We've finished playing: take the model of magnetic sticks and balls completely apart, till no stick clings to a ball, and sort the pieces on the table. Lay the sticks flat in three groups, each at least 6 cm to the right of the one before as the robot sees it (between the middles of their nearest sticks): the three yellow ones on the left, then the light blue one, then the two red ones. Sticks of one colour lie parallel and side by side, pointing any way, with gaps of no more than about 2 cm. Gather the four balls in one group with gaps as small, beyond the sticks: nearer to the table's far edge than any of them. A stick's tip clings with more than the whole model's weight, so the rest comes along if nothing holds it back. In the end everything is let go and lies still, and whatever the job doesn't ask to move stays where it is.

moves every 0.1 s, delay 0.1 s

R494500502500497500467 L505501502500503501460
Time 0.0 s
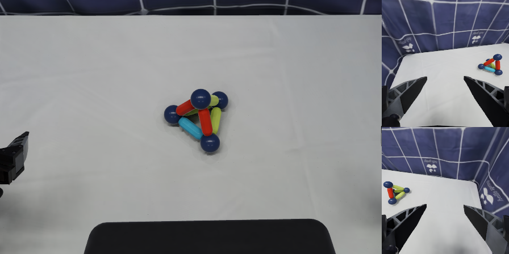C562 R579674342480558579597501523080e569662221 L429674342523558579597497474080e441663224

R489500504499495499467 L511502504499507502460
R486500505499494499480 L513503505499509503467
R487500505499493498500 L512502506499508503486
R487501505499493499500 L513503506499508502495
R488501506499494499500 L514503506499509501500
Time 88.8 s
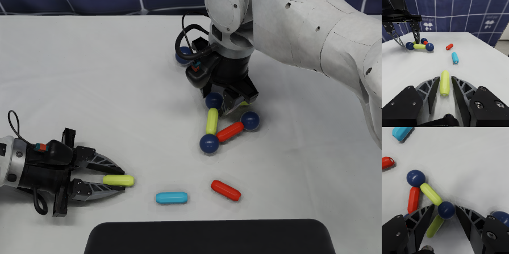C562 R509709373484598486436501577045e558615320 L469710336589546499499499400026e396637271

R501487502 L491487501
R502490502 L494490501
R501491502 L494490501e497498494
R501490501 L494488501e496497494
R501487502 L492488500
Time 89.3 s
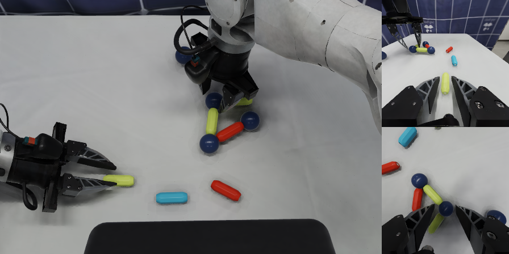C562 R509705373484598486436501577045e559613320 L465705336589546499499500400026e394634270

R501487503 L491488500
R501487503 L491488500
R501489502 L493489500
R501493501 L496493500
R501496501 L499497500
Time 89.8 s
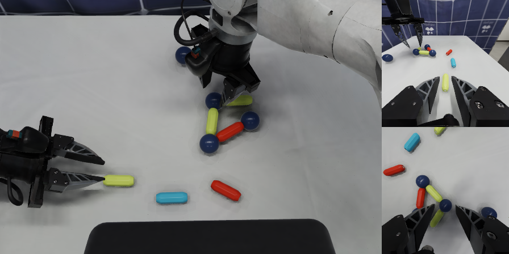C562 R509701373484598487436500577045e561611320 L462700336589546499499500400026e392631268

R500498501
R500498501
R500498501
R500498501
R500498501
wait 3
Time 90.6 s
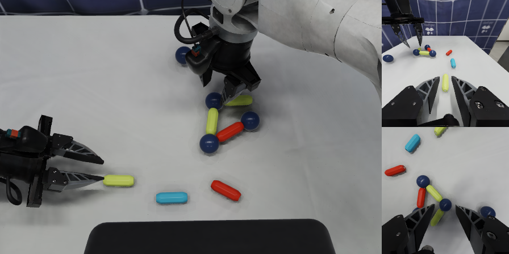C562 R509700373484598486437500577045e561610320 L462700336589546499499500400026e392631268

hold
R500500499500497500488 L505499502500496501522
R499499497500494500488 L511498504500492501522
R500499497500493500493 L514498501500491501513
R500500497500495500500 L511499499500494501500
R500501497500495500500 L511499499500494501500
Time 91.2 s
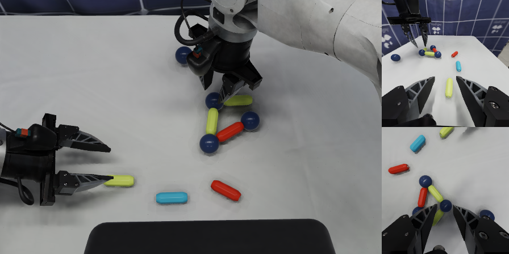C562 R509700372484598485431500572033e561610320 L466698338587548509511500401047e390629265

R500501496500493500500 L513500501499492501500
R500500496500493500500 L515499500499492501500
R499500496500494500500 L515499500500492501500
R499500496500493500500 L514499500500492501500
R500501496499493500500 L515500500499491501500
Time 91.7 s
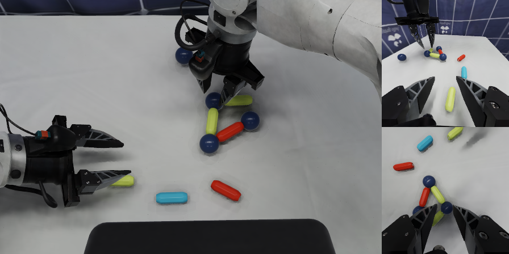C562 R509699371485597483422499563033e560610320 L473697341583550525528501404047e389628262

R499501496499493500500 L515500501499491501500
R500501496500494499500 L515500500499492501500
R500502496500493499500e497494501 L514500501499492501500
R499501496500493500500e496494501 L516500501499492500500
R499499498500493500500 L517500501499491500500
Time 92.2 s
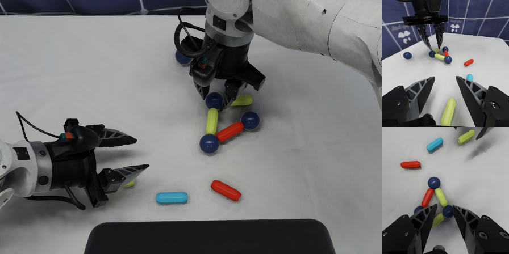C562 R508700369488597480415500553033e559609321 L480697343577552538544501410047e390629261

R499500497500493500500 L516500500499491500500
R499501497500494500500 L517500500499492500500
R500502497500493500500 L517501501499492501500e508516495
R499502496500493500500 L517501501499492500500e509518495
R499502496499494500500 L516501501499491500500
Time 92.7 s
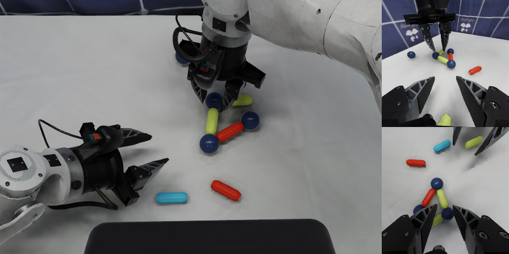C562 R508700367489597479410500544033e558608321 L486697345570554548556501417047e392634260

R500502496499493500500 L515502501499491500500
R500503496500493500500 L517501501499492500500
R500504496500493499500 L517502501498492500500
R499503495499493500500e494496501 L517502500499492500500
R500503497499496500500 L511501499499495500500
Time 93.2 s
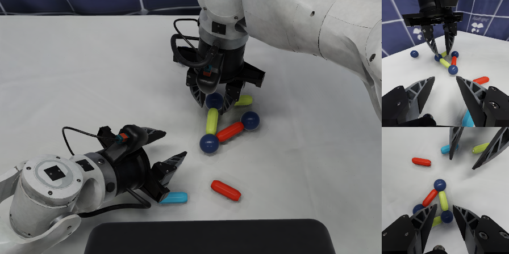C562 R508701365492597476405500532033e557608321 L493698347560556558569501428047e397642259

R500500500501497500500 L510502498499496500500
R499501499500496500500 L510503501499494500500
R500502497500495500500 L513503500499494499500
R500503498500496500500 L511503499499495500500
R500502497499496500500 L509503499499495500500
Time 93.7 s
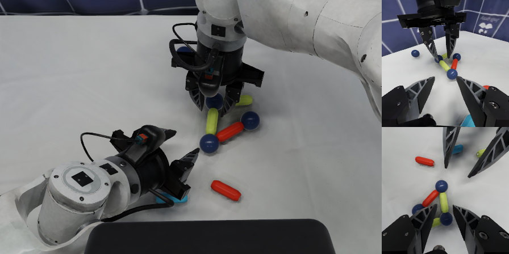C562 R508701365493597476403499525033e555608321 L497699349553557563576500436047e403648259

R500502498499497499500 L509502499499495500500
R500503498500497499500 L508502499499497500500
R500503497 L508502499499498500500
R500503497500497500500 L506503500499497500500
R501502498 L506503500499496500500
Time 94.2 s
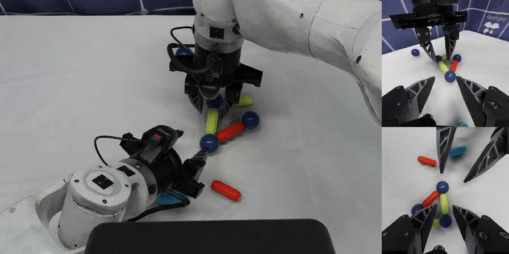C562 R507701364495597476402500521033e554608321 L500699349549557566580500440047e407652259

R501502499499498500500 L505504499499497500500
R500502498499497500500 L506505499499497500500
R500503498 L505505500499497500500e511509495
R500503498500498500500 L506504499499497500500
R500503498500497500500 L504504500499496500500
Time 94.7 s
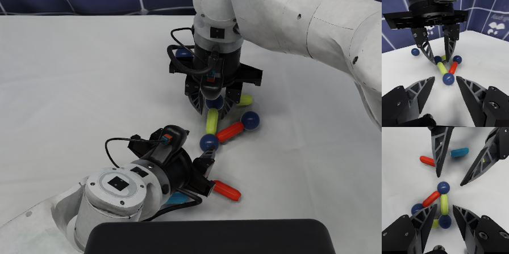C562 R508702364496597475401500517033e554608321 L503700350545558568584500445047e412656258

R500503497 L505504500499497500500
R499503497500497500500 L505504500499497500500
R500502498500497500500e496497501 L505504500500497501500
R500502498 L505504499500497501500
L503503498
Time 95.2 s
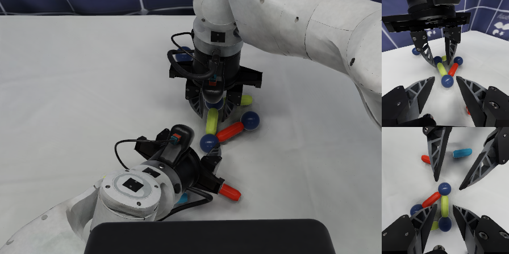C562 R508703363496597475401500514033e553608321 L504701351541558570586501449047e416659258

L501503498
L500502498
L500502498
L500502499
hold
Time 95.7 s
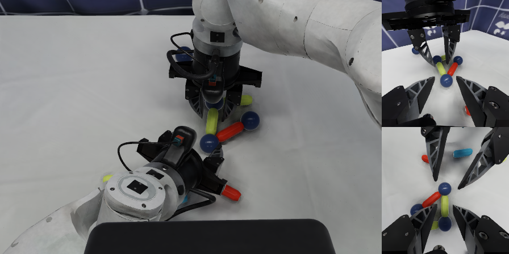C562 R508703363497597475401500513033e553608321 L504701350541558570586500450047e417659257

hold
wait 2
R500505499 L502505502
R500509499 L504509504
R501512498 L504510505
R501511499499501499500 L503508506
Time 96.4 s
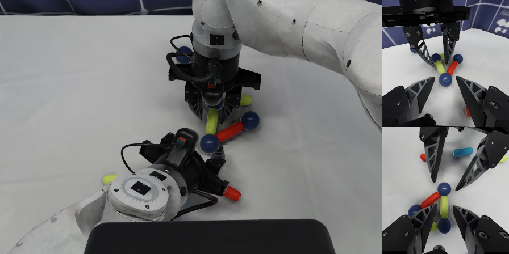C562 R507705363496597475401499513033e552609321 L506704351540559570587500450047e418660258

R501510499 L503507506
R500509499500502500500 L503506505
R501509498 L502506505
R502508499 L502505504
R502507499 L502504504
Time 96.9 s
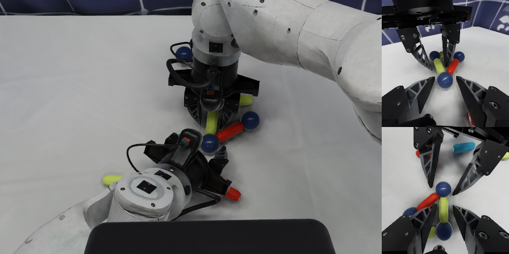C562 R507709362496597474401500515033e551611321 L507708353540559570587500450047e420661259

R502505500 L502502503
R502503500500500500475 L500501503500501499475
R502502500500501499475 L500499502500501499475
R502502500500501499486 L498499502500500500485
R501501500500500500490 L498499502500499501488
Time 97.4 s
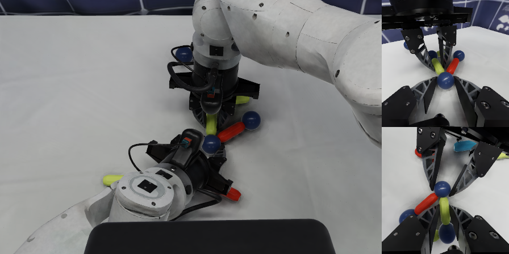C562 R507710362496597474401500515019e551612321 L508709353542559569586499449035e420661260

R501501500500500500490 L498499502500499501488
R502501500500500500490 L499499502500500500488
R500501501500506500490 L499499502
R497501501500511500490 L499499502
R496500500500510500490
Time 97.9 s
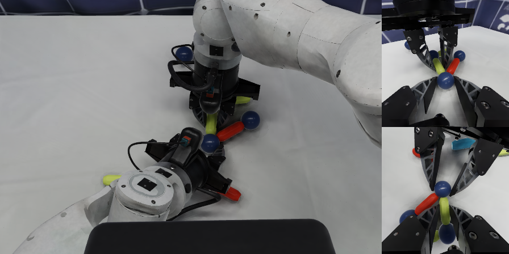C562 R507710363494597475403500523019e552612321 L507709354541559570586500450034e420661260

R494500499499510500490
R493499500499512501490
R492499500500511501490e505505499
R494500500500510501490
R495501500499512501490
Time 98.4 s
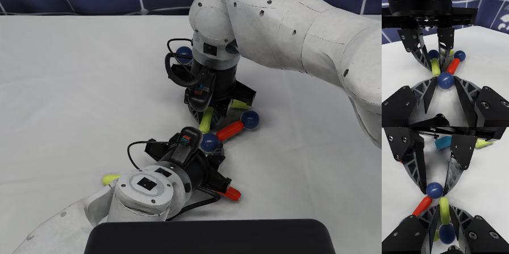C562 R505710363490597477409500541019e553613320 L507709354541559570586500449034e420661260

R496500501500511500490
R496500502500510500490
R494499502500512501490
R495499503500511501490
R497499501500505501490
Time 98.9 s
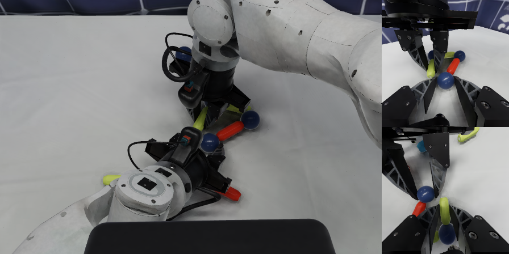C562 R503710364485597479419501559019e555614320 L507709354541559570586500449034e420661260

hold
hold
hold
hold
R499499500500500500514
R499499500500500500510
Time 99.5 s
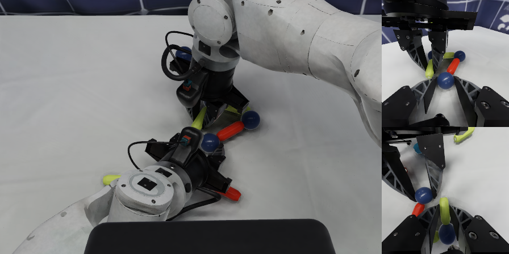C562 R502710364485597479420500560021e555614320 L507709354541559570586500449034e420661260

R499499500500500500507
hold
R502484501
R504469501
R513471500499508502505
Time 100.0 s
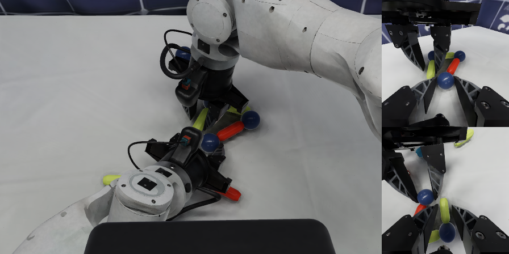C562 R503703363484596478421500561029e560611320 L507709354541559570586500449034e420661260

R520482496497515503505
R524494493496516503500
R521499494497514503500
R517501494498511503500
R511501496499506502500
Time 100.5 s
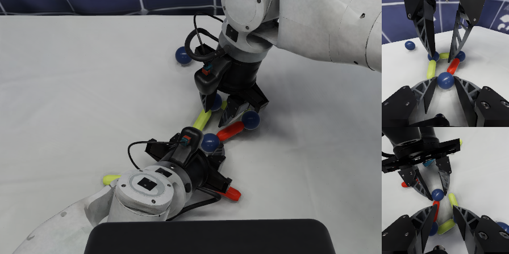C562 R511700361474594478437500577033e572608318 L507709354541559570586500449034e420661260

R509503496499505502500
R507504497499506502500
R508505496499506501500
R506504497499504501500
R505503497499503501500
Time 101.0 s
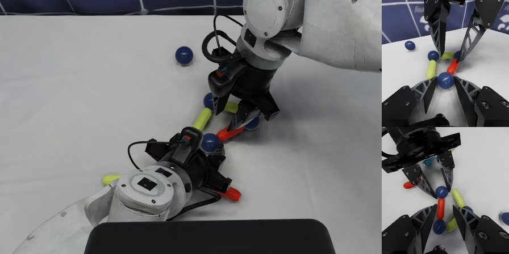C562 R514701359470593479443500582033e578608316 L507709354541559570586500449034e420661260

R505503497499504501500
R505503497499504501500e509507495
R506503497499504501500
R505504497
R503503498
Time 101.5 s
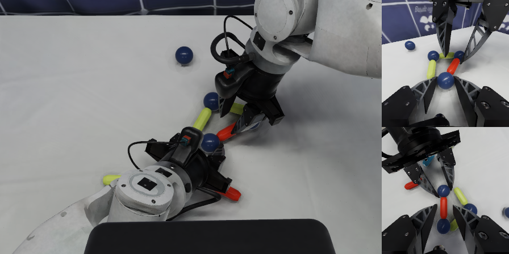C562 R516702358468593480447500585033e581610315 L507709354541559570586500449034e420661260

hold
hold
R499506500
R498511499
R498513499
R499513498
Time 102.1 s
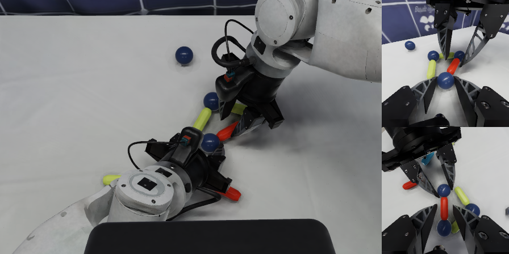C562 R515706358467592480448500585033e580612315 L507709354541559570586500449034e420661260

R500511499
R500510499500499500500
R500509500
R500508499
R500505499500499500475
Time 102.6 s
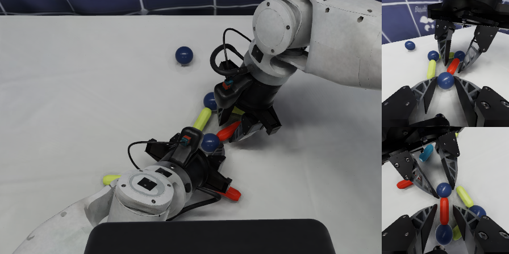C562 R515709358467592480447500585033e579614315 L507709354541559570586500449034e420661260

R500502500500499500475
R501501500500500499486
R501501500500500499491
R501501500500500500491
R501501500500500500491
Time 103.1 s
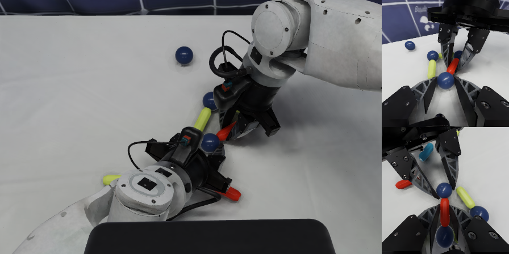C562 R514709358467592480447500585018e579614315 L507709354541559570586500449034e420661260

L498499498
L496499497
L495500497
L494501498
L494500499
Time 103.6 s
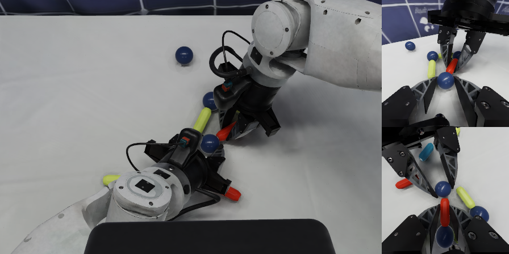C562 R515710358467592480447500585018e579614315 L507708353542559569586499449034e419661259

L494498499
L495497499
L496497499
L497497499
L496497499
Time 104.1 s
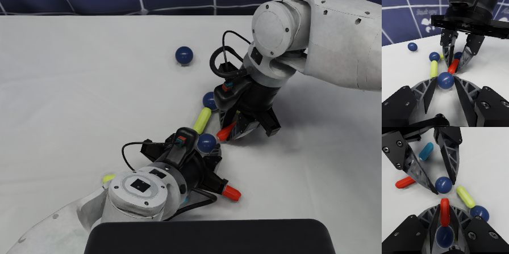C562 R515710358467592480447500585018e579614315 L505706352542558570586499449034e418660259

L496497499
L496497499
L497499499
L497501499
L497502499
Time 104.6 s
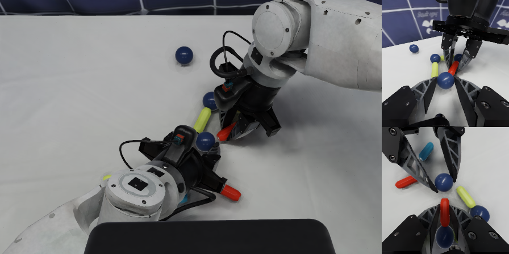C562 R515710358467592480447500585018e579614315 L505704352542558570586499449034e417660259

L498501499
L498501500
L498502500
L498502500
L498502500
L499501500
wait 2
L497496502
L494492505
L493487507
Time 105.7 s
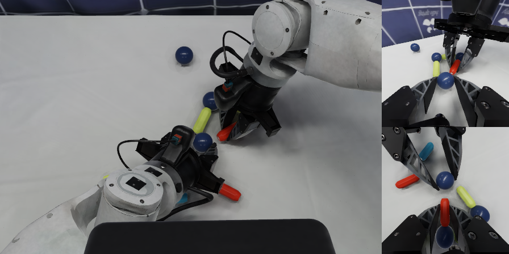C562 R515710358467592480447500585018e579614315 L503704352541560569586499449034e417659259

L493485508
L494486508
L493490509
L491493511
L490495512
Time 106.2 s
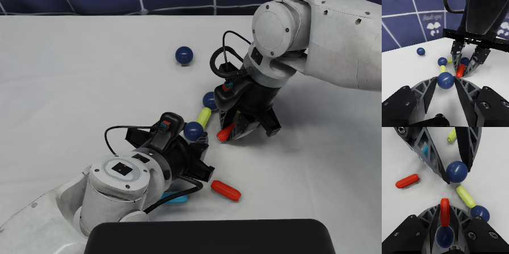C562 R515710358467592480447500585018e579614315 L499700356541559569586499449034e414657260

L489496513
L489496512
L488496512
L489496512
L493496510
